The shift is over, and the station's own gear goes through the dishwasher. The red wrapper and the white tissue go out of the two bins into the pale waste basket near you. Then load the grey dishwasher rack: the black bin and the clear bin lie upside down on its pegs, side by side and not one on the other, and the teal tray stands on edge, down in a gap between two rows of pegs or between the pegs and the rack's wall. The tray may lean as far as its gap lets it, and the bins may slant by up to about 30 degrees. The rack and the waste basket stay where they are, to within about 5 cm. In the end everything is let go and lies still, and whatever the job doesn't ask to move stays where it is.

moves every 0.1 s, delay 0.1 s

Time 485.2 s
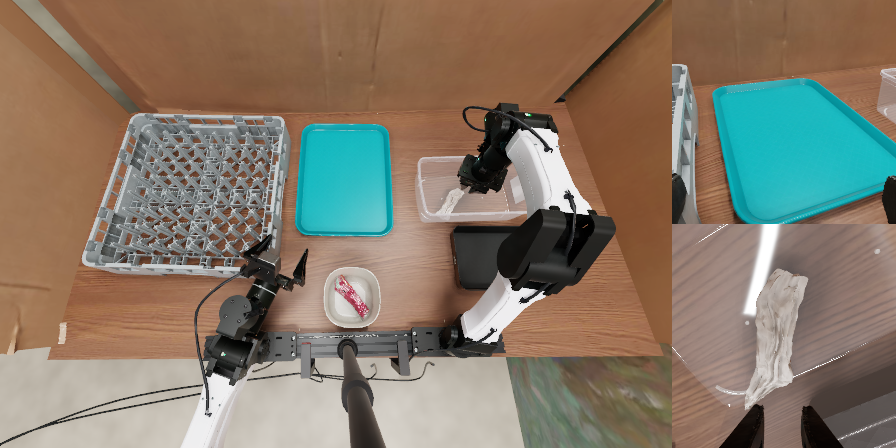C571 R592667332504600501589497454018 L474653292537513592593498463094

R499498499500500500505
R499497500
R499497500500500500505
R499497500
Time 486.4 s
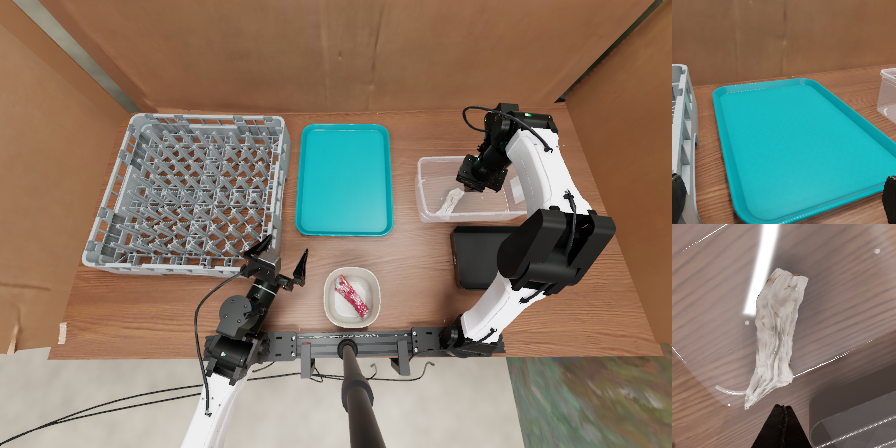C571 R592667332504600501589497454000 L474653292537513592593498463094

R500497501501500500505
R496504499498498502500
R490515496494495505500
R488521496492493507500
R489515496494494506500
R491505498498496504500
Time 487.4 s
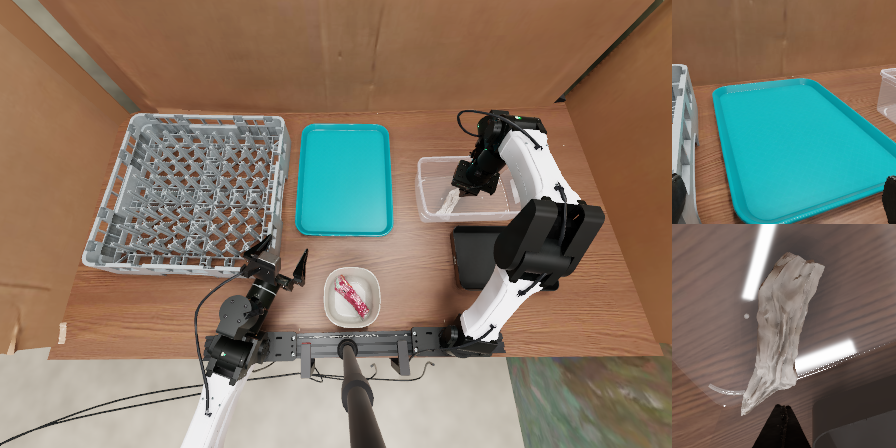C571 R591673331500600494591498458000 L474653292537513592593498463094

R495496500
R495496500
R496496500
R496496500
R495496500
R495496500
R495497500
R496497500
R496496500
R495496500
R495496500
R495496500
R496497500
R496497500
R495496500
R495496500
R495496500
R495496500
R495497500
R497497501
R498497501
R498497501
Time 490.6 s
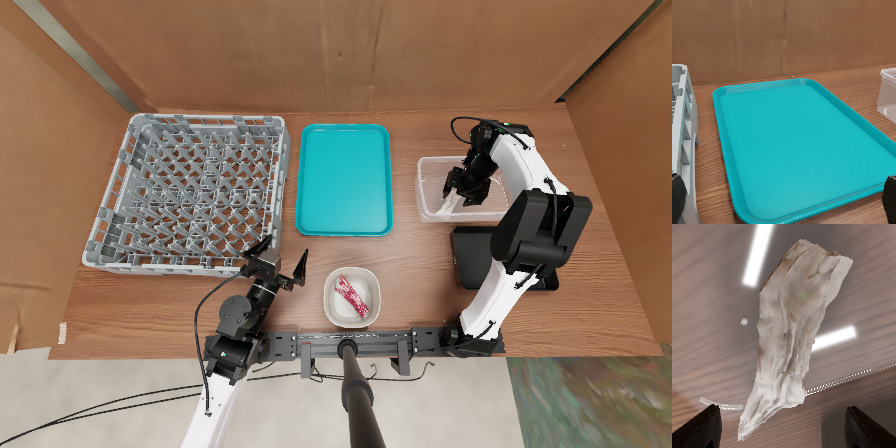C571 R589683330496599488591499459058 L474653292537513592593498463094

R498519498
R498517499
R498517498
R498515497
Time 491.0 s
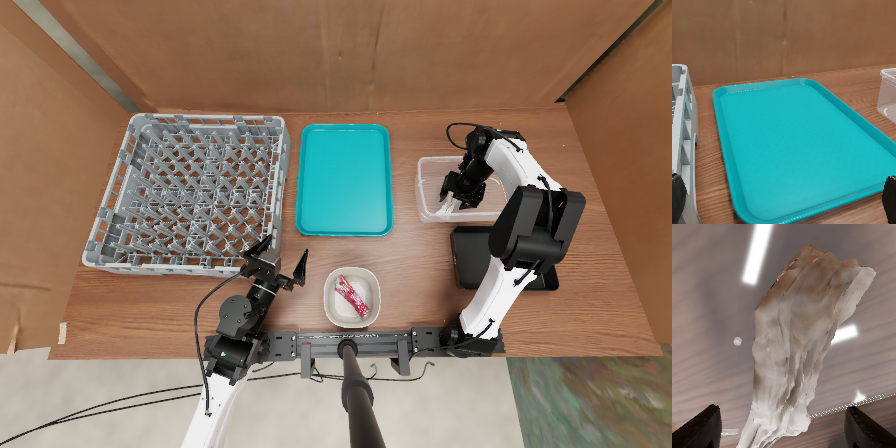C571 R589688330495599487591499459058 L474653292537513592593498463094

R498513498
R498512499
R498512499
R498512498
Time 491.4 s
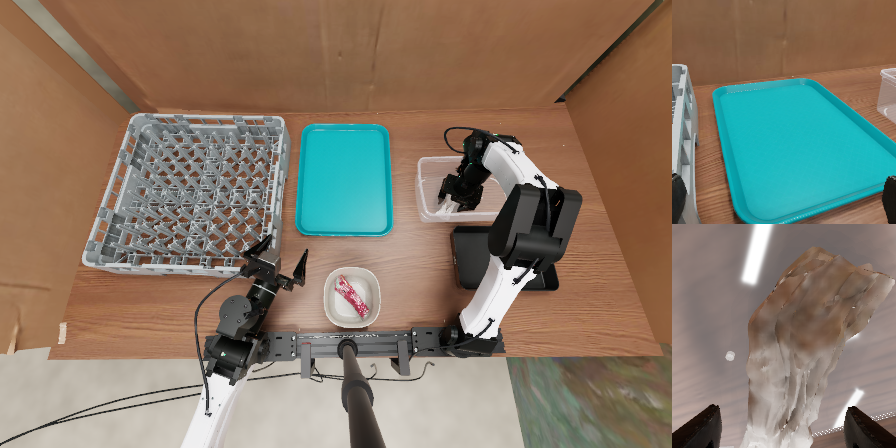C571 R589692329495599486591499459058 L474653292537513592593498463094

R499512498
R499511498
R498508499500500500495
R498506499500500500495
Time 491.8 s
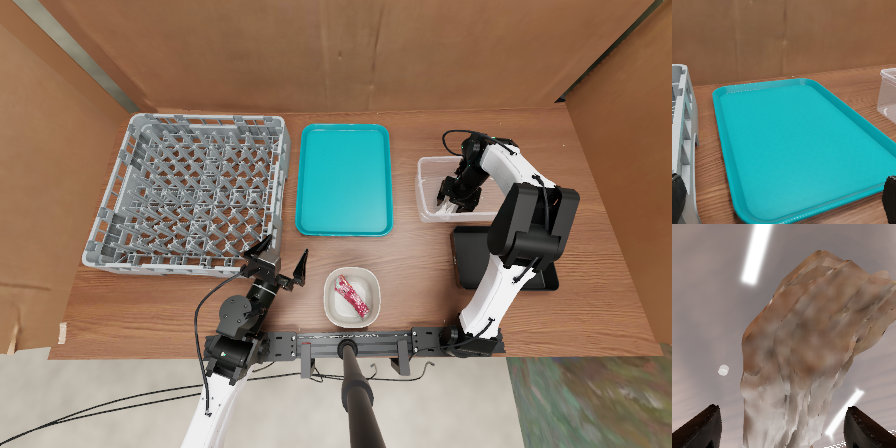C571 R589694329495599486591499459057 L474653292537513592593498463094

R499504499500500500490
R500504499499500500490
R500504498499500500490
R501504499500500499490
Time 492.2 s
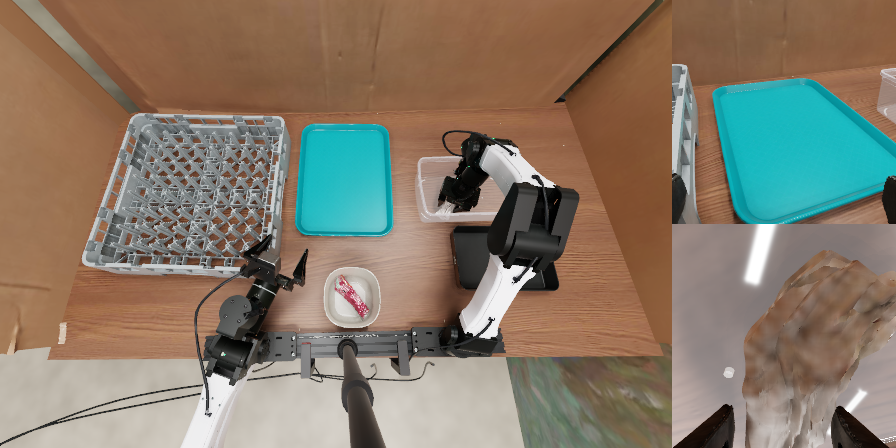C571 R589694329494599487591500459045 L474653292537513592593498463094

R501504499500500499490
R501504498499500499490
R501504498499500499490
R501504498499500499490
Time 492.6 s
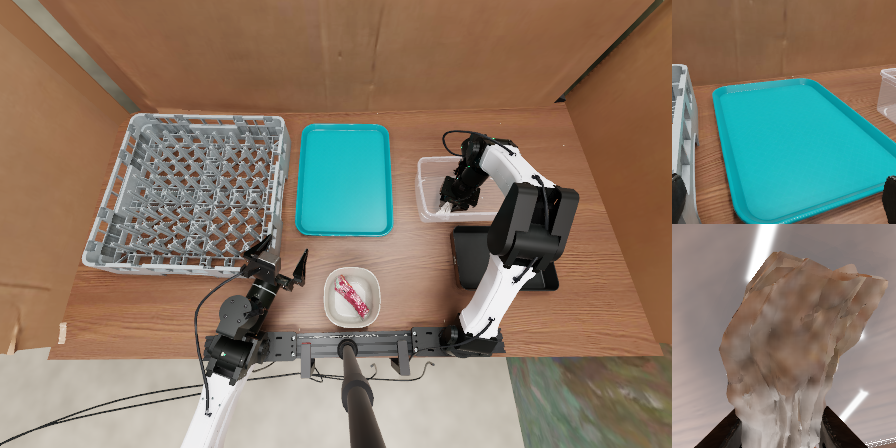C571 R588694330493599487591501459034 L474653292537513592593498463094

R501504498499500499495
R501504498499500499495
R501504498499500499495
R501504498499500499505
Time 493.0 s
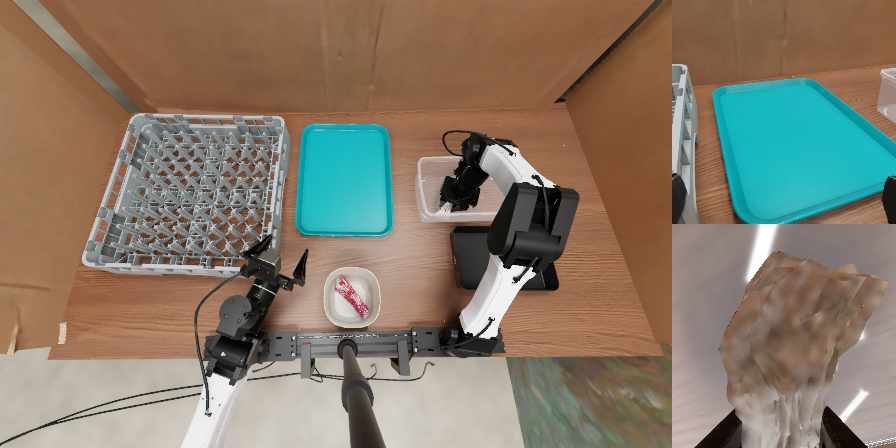C571 R588694330493599487591501459034 L474653292537513592593498463094

R501504498
R502504498
R502504498
R502504498
R501504498
R501504498
R501490499
R501476499
R502461503502500498500
R502448512507500497500
R502435516513500496500
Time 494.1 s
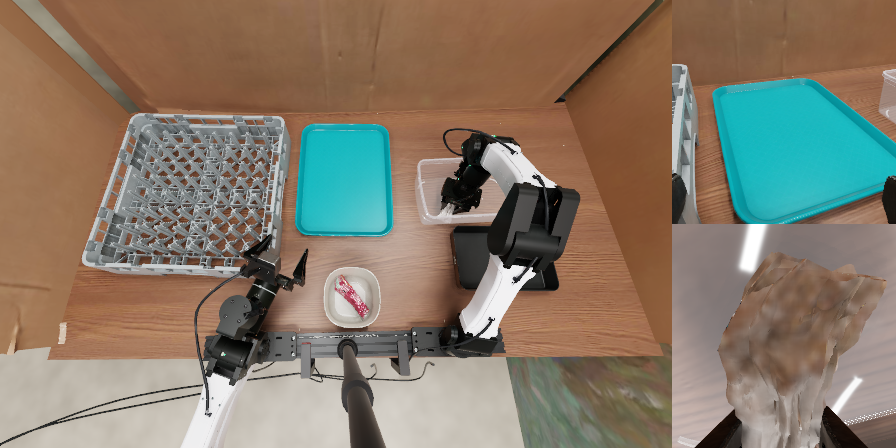C571 R588691326494598481591498459034 L474653292537513592593498463094

R502424518518500495500
R501416518522500493500
R500416517522500493500
R498437512517500495500
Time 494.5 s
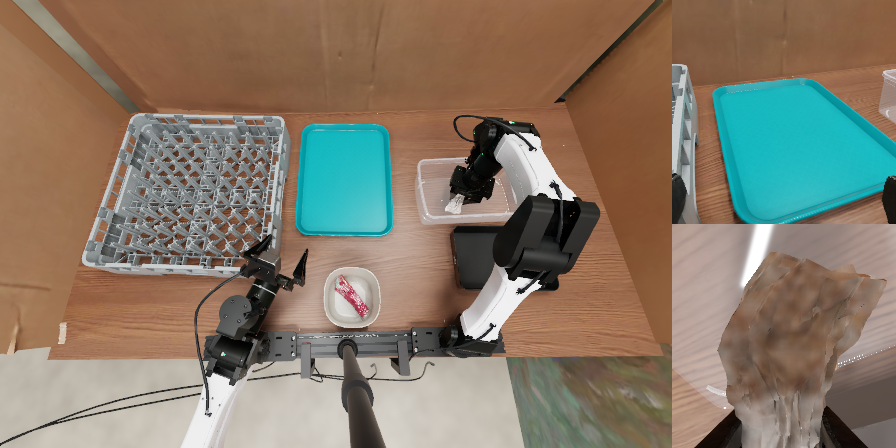C571 R590675329498600492591498459033 L474653292537513592593498463094

R498458510512500497500
R497474506507500498500
R497478506506500499500
R497478506506500499500
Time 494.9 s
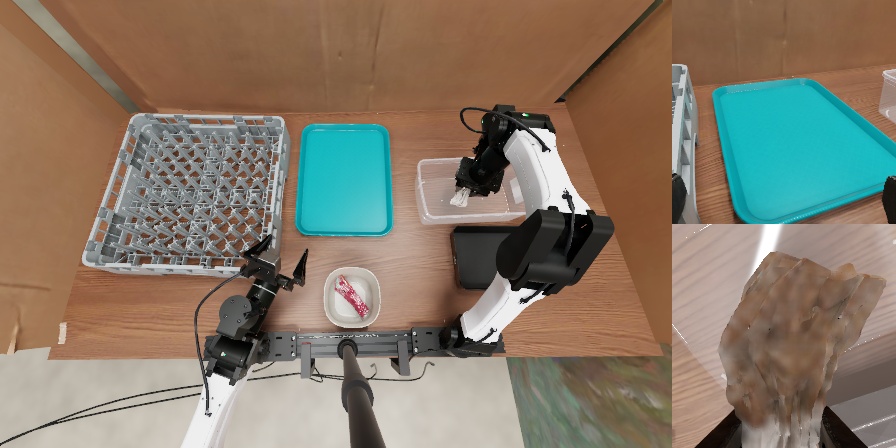C571 R590667330501600498591498459033 L474653292537513592593498463094

R497478507507500499500
R497478507507500499500
R496478507507500500500
R496478506507500500500
R496478507507500500500
R496478506507500500500
R496478506507500500500
R496478506506500500500
R496478506506500500500
R496478507507500500500
R496478507507500500500
R496478507507500500500
R496478507507500500500
R496478507507500500500
R496480506506500500500
R497483504505500500500
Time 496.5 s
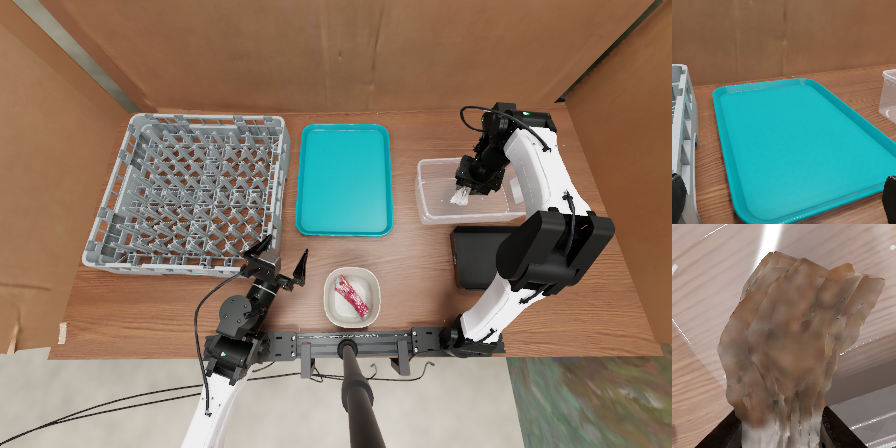C571 R590665331502600501591498459033 L474653292537513592593498463094

R498491502
R499497500
R499498500
R499498500
R487494491500501501500
R475490482
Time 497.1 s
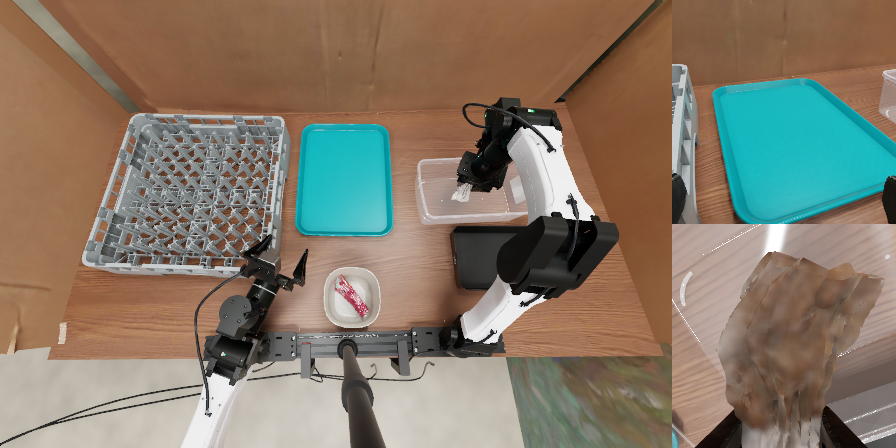C571 R589662332503600504591499459033 L474653292537513592593498463094

R466488473498501501500
R475494476497501501500
R477500476496503501500
R475503472495503501500
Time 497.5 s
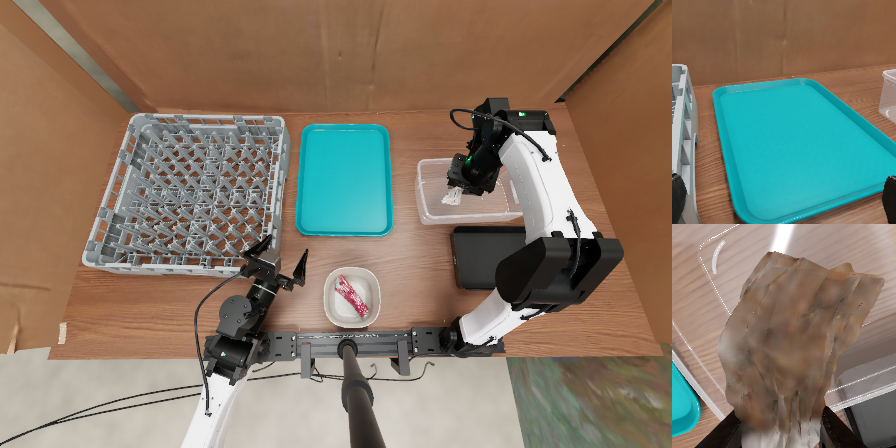C571 R580657326502600506592500460033 L474653292537513592593498463094

R469501467495503501500
R477500475496502501500
R478501475496503500500
R476504471495503500500
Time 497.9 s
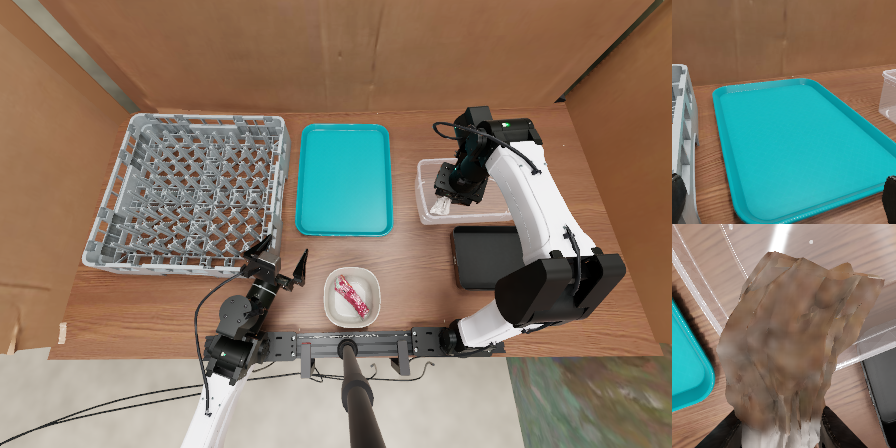C571 R571655319502600504592500460033 L474653292537513592593498463094

R469504465495502500500
R478503474496503500500
R479503474497504500500
R477505471496504500500
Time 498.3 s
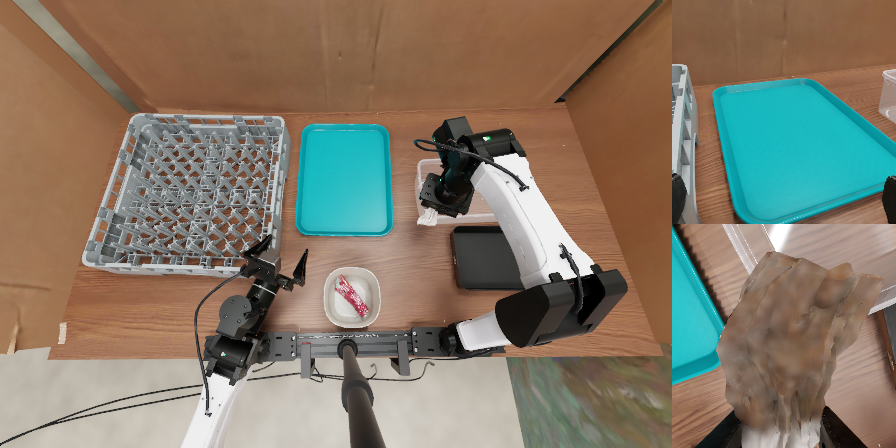C571 R562653311502600503592500460033 L474653292537513592593498463094

R471505466496503500500
R480504474496503500500
R481504473496504500500
R478505470496503500500
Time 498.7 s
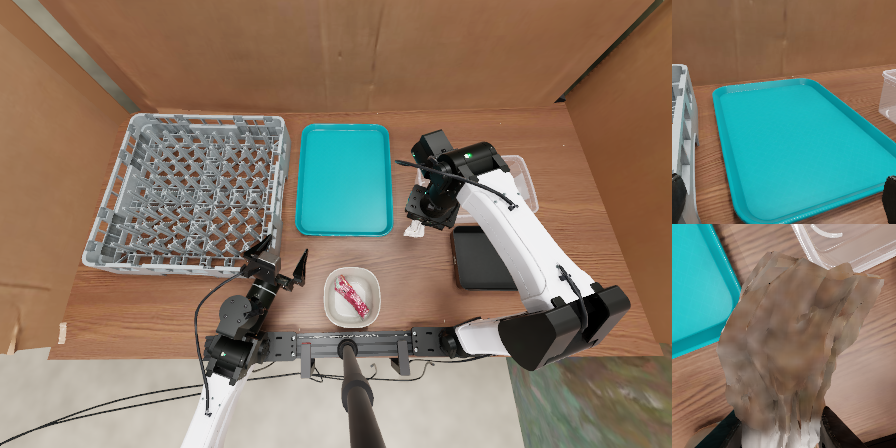C571 R553652304501600503592500460033 L474653292537513592593498463094

R472504465496502501500
R481504473497503500500
R482505473496504500500
R480506469496504500500
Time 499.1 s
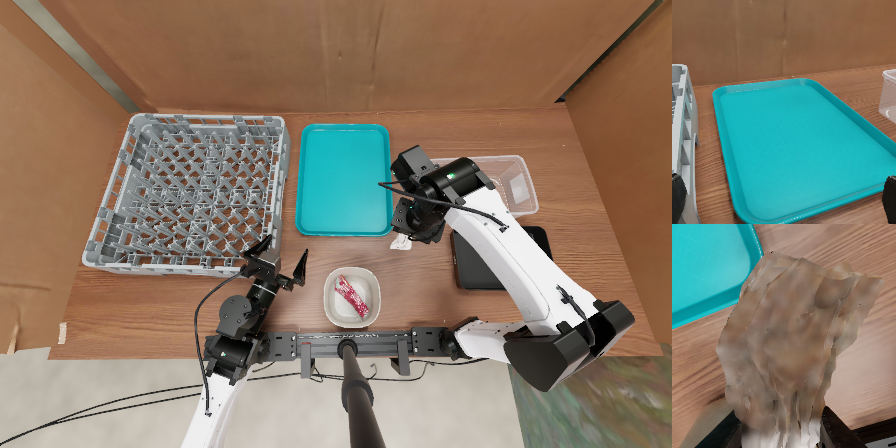C571 R544651296499600503592502461033 L474653292537513592593498463094

R475505464496503500500
R483505472496504500500
R484506473496504499500
R482508470495504499500
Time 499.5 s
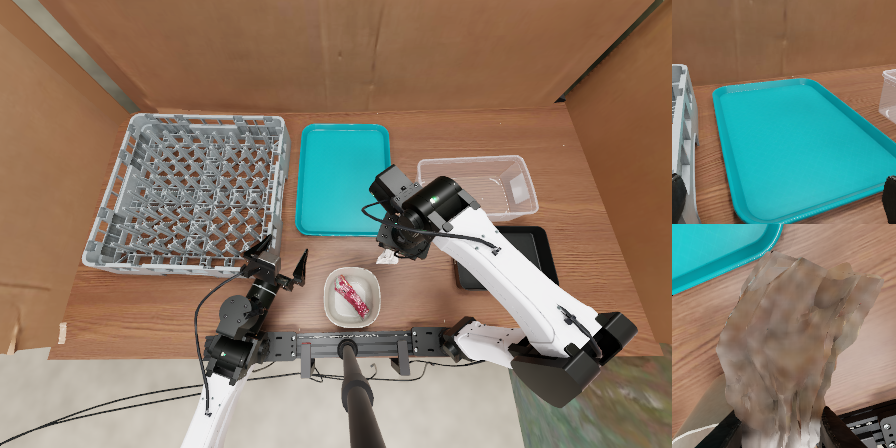C571 R535650287497600503592504462033 L474653292537513592593498463094

R476508464495503499500
R485508473496504499500
R485510473496504498500
R483512471496504497500
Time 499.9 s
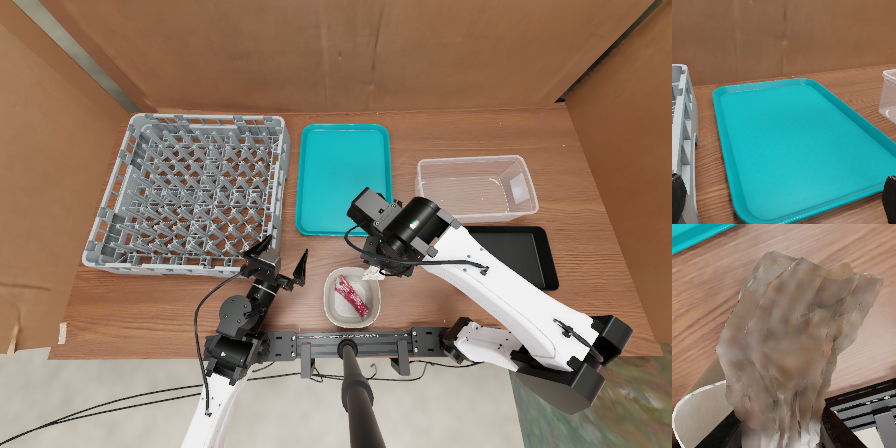C571 R527650278496600501592504462033 L474653292537513592593498463094

R477514465496503497500
R486514475497504497500
R486518476497505496500
R483522474497504496500
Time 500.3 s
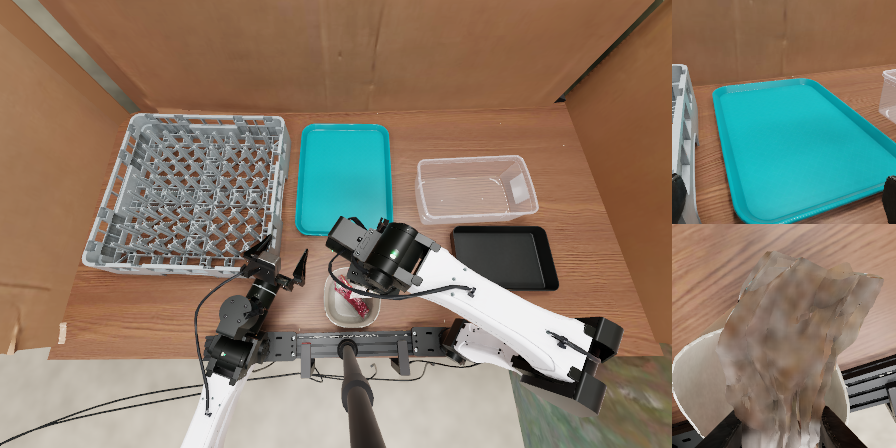C571 R520650268496600500593504463033 L474653292537513592593498463094

R480525470497503495500
R488538478497504494500
R495548486497504494500
R502547492497504493500
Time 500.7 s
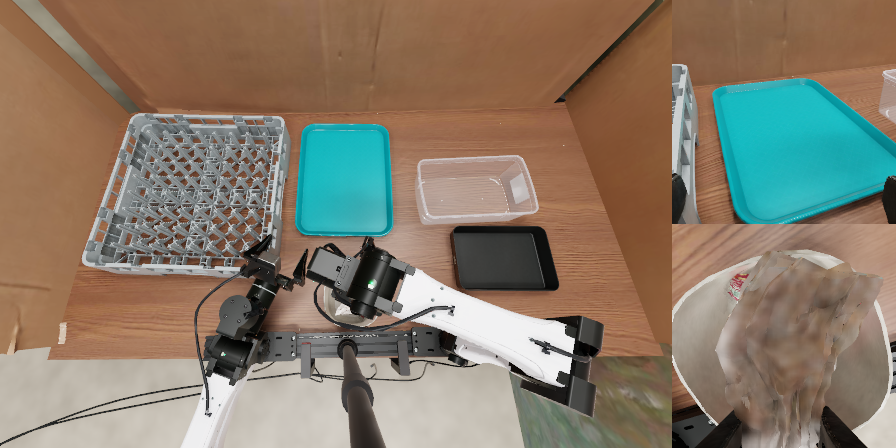C571 R513656260494600500593505463033 L474653292537513592593498463094

R505548494497503493500
R506551496498502494500
R508549497498501494500
R510543497498500493500
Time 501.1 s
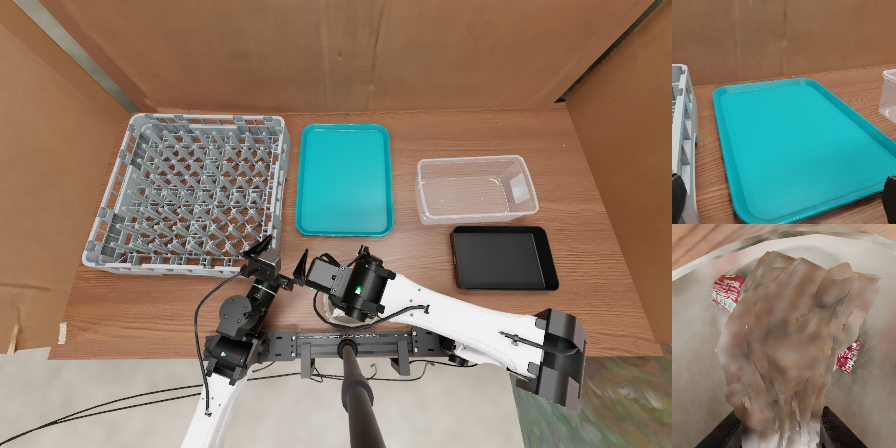C571 R511669259495600500592505460033 L474653292537513592593498463094

R510529497498500494524
R510520497498500494524
R508515497498500495514
R507514498499500495500
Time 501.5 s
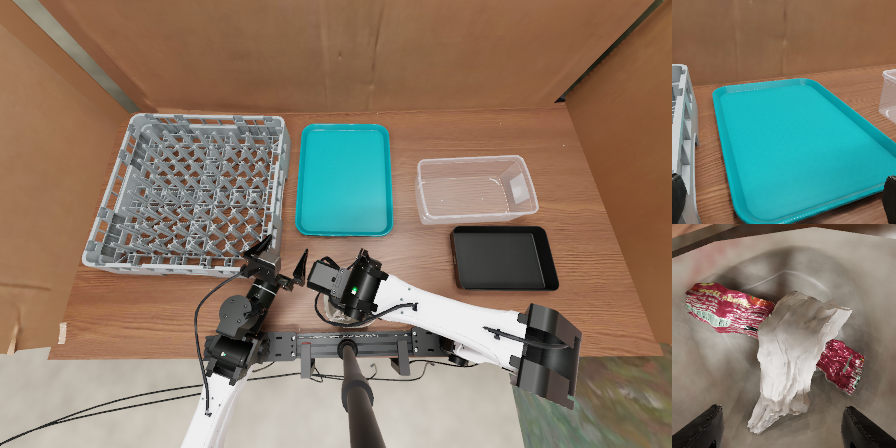C571 R512674259496600499592503460056 L474653292537513592593498463094

R508514498499500495500
R508514498499500495500
R508492498499500495500
R508469498499500495500
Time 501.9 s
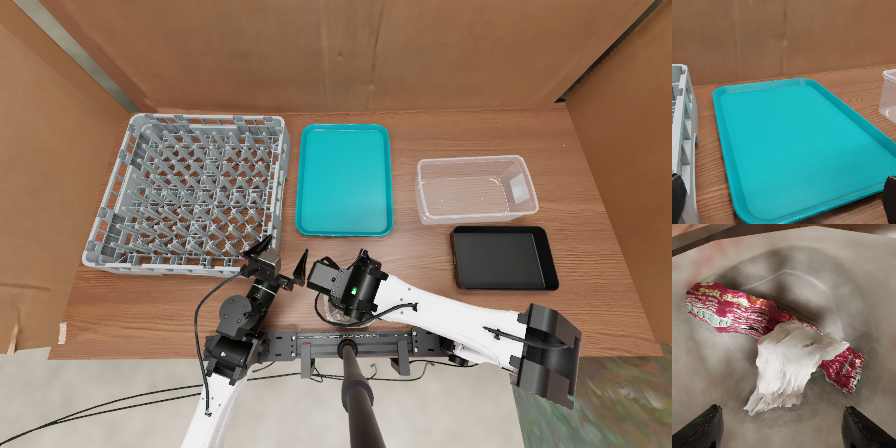C571 R512674259497600499592502460056 L474653292537513592593498463094

R502448500
R493438504
R494459504501500503500
R495484503
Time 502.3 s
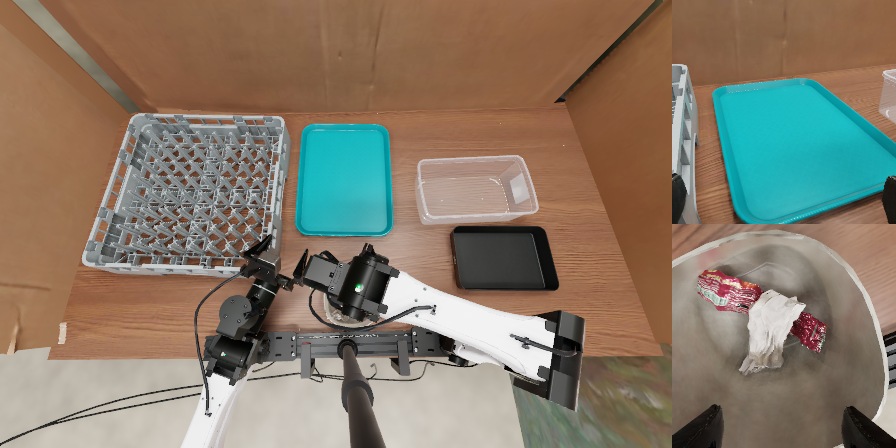C571 R514657258500600498591499460056 L474653292537513592593498463094

hold
R502503501
R502503501
R502503501
R502503501
R502503501
R501503501
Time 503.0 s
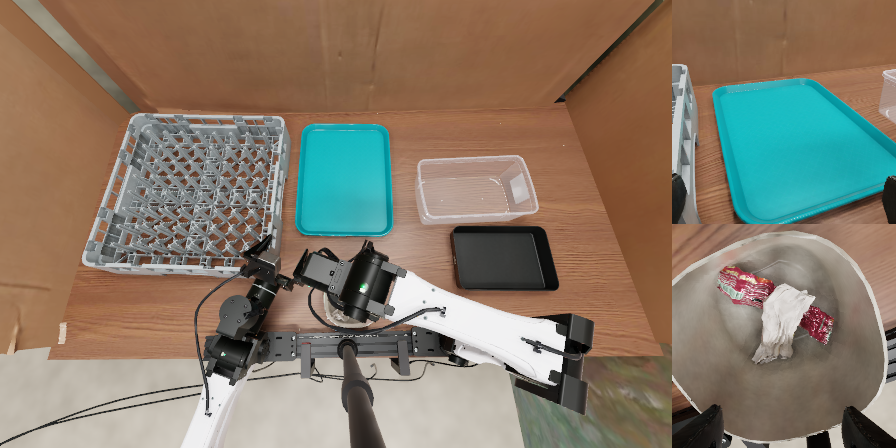C571 R513655259498600498591501460056 L474653292537513592593498463094

R500503500
R500503500
R500503500
R500503500
R500503500
R500503500
R500503500
R500502500
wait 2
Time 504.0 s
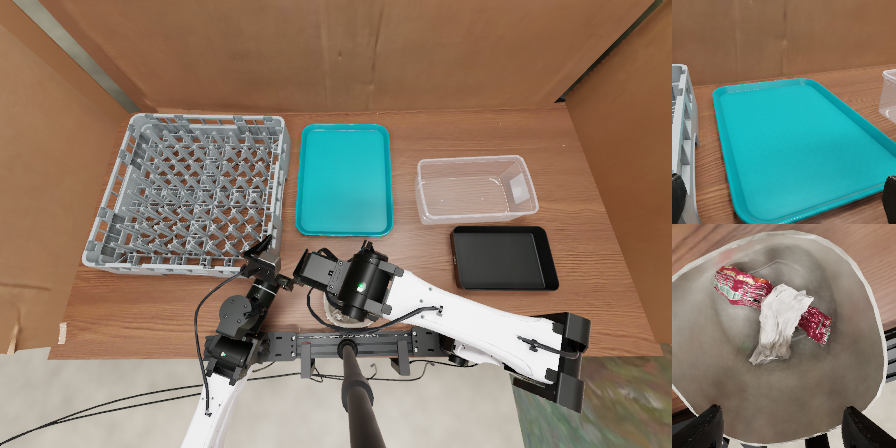C571 R513655258499600498592500460056 L474653292537513592593498463094

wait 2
R514499506503497500500 L501501502496499496491
R527498513505495499500 L503503503493498492491
R538498517507493499500 L504503504490497489500
R544499519509492499500 L504500505490496486491
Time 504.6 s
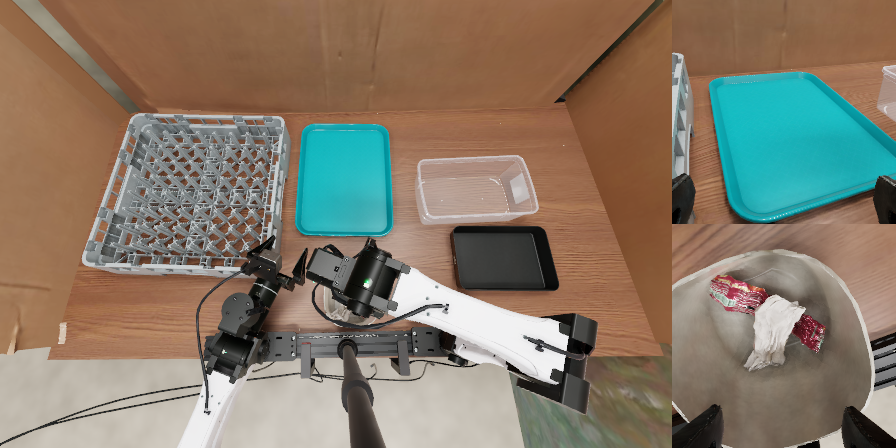C571 R517655261499600499592500462056 L475655292538517591593493463086

R547501519509490498500 L502496506491495485491
R545503518509490497500 L502493506491494485500
R545506518509489496496 L503494507491494485491
R545508518510489496500 L504494507491494484491
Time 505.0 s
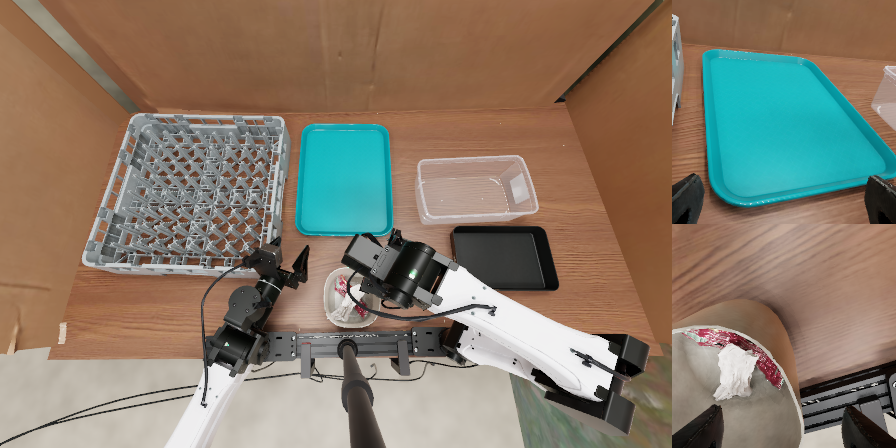C571 R531654266500600505595502468056 L476658293537524590592477468075

R543509518510489496500 L504495507491493484500
R543510517510489495500 L505496507491493484491
R544513516510488494500 L505495508491493484491
R544514515510488494500 L504496509491493485500
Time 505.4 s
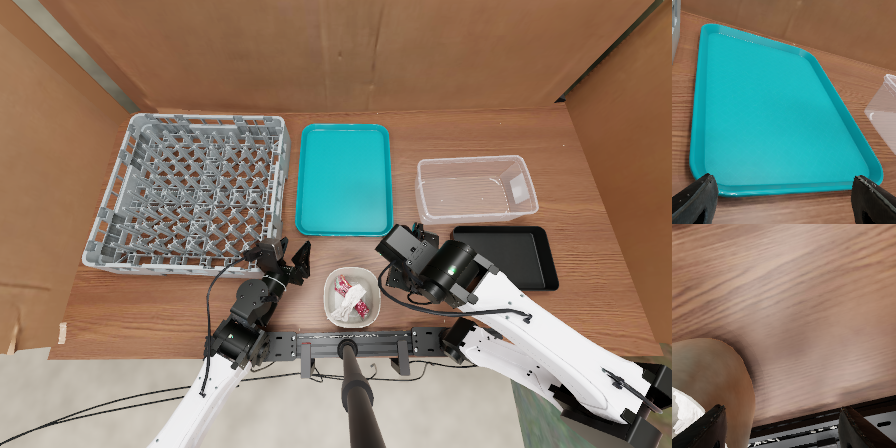C571 R544657271501599514597503474053 L478660294536530588589462477063

R544515514510488493500 L506495509492493484491
R544516514510488492500 L507496509492493484491
R542517512509488491500 L507496508492493484500
R543518511509488490500 L507497509491492484493
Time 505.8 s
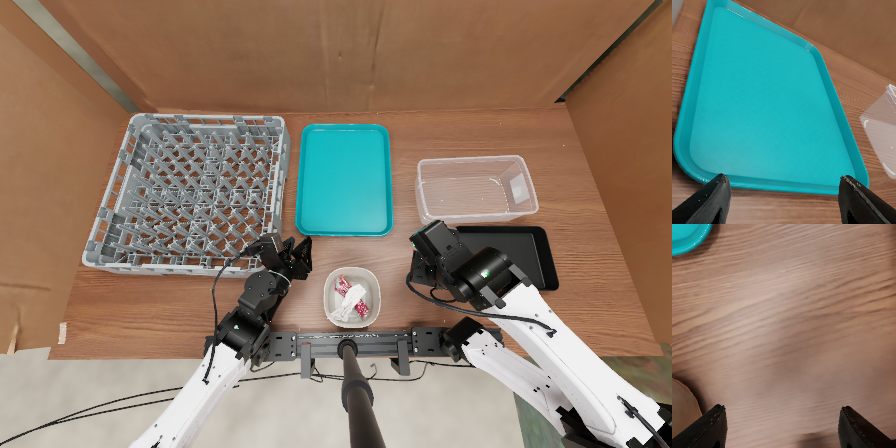C571 R557661277503597524598502481053 L480662296535535587584448487053

R543519509509487490500 L509496510491492483493
R538517507508488490500 L508496510492492485500
R537518506508488489500 L509497510491492484495
R538520506509488489500 L511497511490491482495
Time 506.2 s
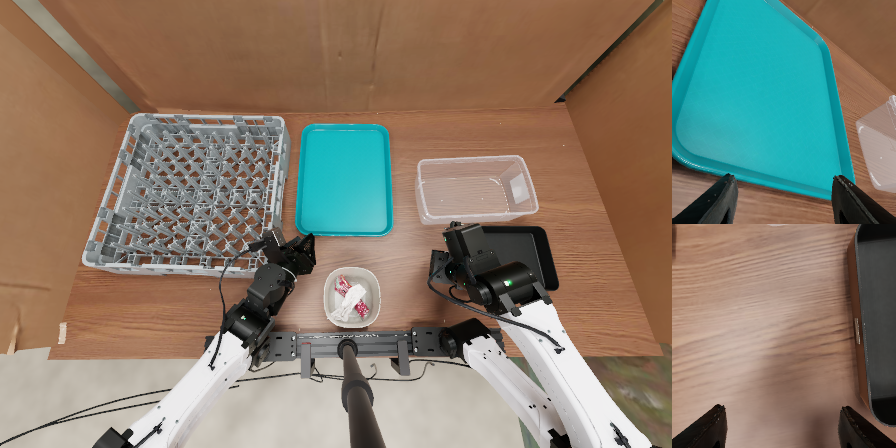C571 R570665281507593535599497488053 L483665298534541585577436500045

R531518502506490490500 L510495510493492485500
R530518501505488489500 L511496510492492484500
R532518503507488489500 L512498511491491482500
R525516500505490491500 L511495510493492485500
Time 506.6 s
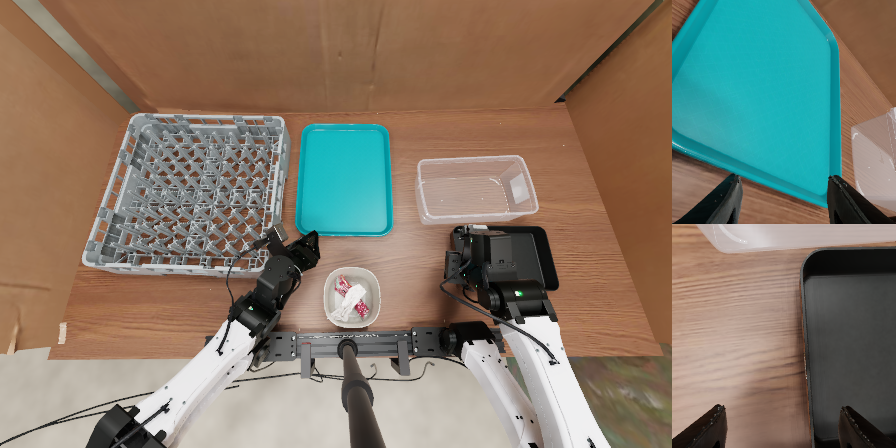C571 R582669284514588546599488492053 L486667300534546582567427513042

R510512497501491494500 L512499510492491484500
R499508498500492498500 L513500511490490482500
R498507498500496500500 L515504512489489480500
R499507499 L516505511488488479500
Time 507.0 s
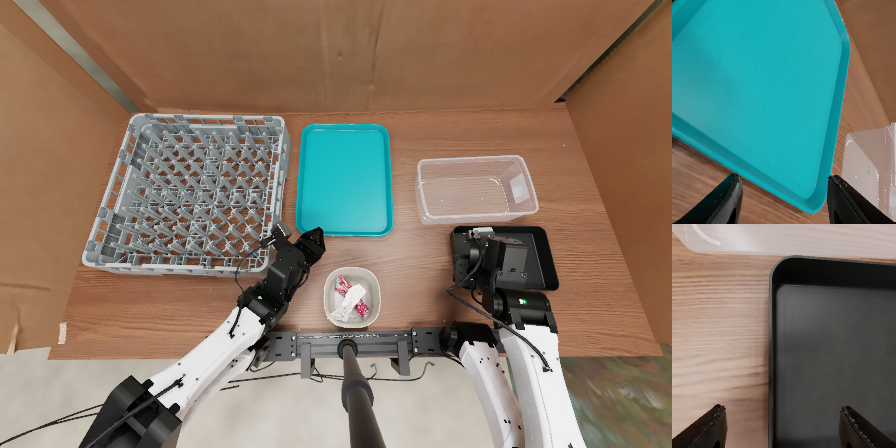C571 R587671284516585549598482499053 L490671302534552579555421528042

R499506499 L516509509488488478500
R499506499 L515510508488487478500
R499506498 L514512506488487479500
R499507498 L512511505489488481500
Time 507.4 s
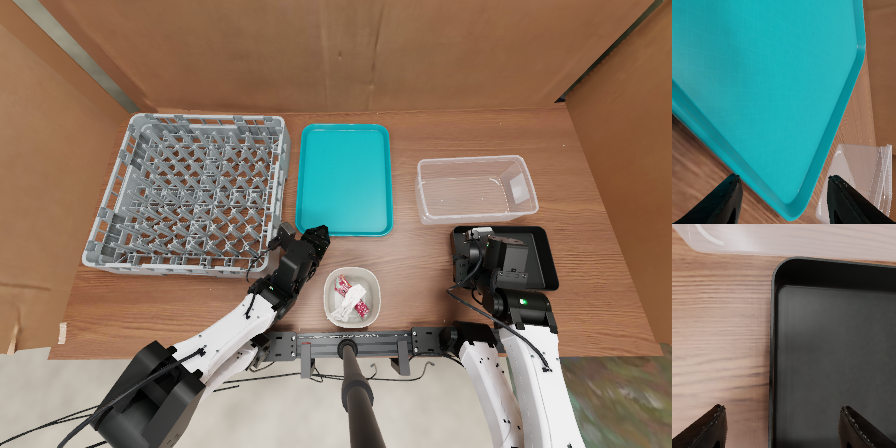C571 R587671284516585550598482500053 L494676304535556575535418545042

R499506498 L510508505492490483500
R500506498 L508502505495493488500
R500506498 L508502503496495490500
R499506498 L508502502496496491500
